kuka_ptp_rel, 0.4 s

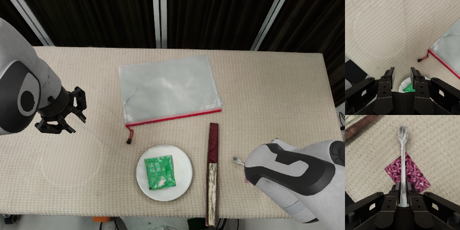R joints -24 -3 14 -170 30 164 -138, 296 -315 40, 0 13 -99, 81 -58 -7, 10. L joints -4 -17 4 -146 -7 123 -91, 395 229 224, -11 -13 -99, 78 -63 0, 28. Camera 188 -16 860, 35 -1 -94, 3 -100 2

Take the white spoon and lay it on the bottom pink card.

R: PTP_REL {A1 -0.17, A2 -0.12, A3 0.11, A4 0.04, A5 -0.28, A6 -0.18, A7 0.22}
R: GRIP(0.5)
L: PTP_REL {A1 -0.03, A2 0.20, A3 0.00, A4 0.01, A5 -0.15, A6 0.14, A7 -0.04}
L: GRIP(28.0)
